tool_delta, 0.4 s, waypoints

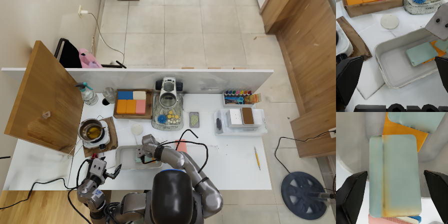R -38 972 148, 22 95 -20, -26 26 93, 64. L -243 853 93, 35 60 72, 92 -8 -38, 82. Camera 1037, 1 93 37, 100 -1 0

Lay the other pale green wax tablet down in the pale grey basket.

R502499501500500499497 L500500500500500500501
